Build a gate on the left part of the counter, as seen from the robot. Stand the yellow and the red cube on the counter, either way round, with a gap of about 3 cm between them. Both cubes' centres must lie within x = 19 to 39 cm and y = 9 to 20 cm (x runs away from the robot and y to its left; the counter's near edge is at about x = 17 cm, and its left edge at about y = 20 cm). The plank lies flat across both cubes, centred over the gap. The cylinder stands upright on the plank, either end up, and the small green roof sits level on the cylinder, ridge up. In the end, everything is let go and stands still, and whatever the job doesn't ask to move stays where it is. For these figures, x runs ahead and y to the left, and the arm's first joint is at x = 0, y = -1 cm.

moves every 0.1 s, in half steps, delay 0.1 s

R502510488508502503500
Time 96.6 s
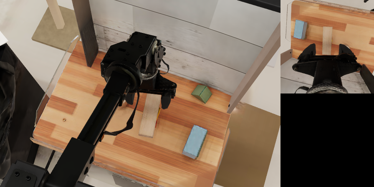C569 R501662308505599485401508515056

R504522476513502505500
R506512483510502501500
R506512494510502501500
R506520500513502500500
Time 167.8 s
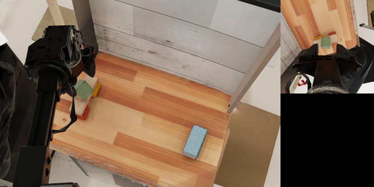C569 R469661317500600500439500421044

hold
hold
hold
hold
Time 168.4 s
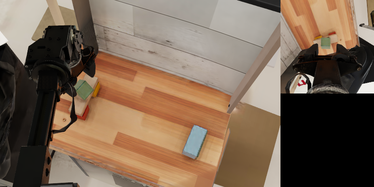C569 R469661317500600500439500421044

done
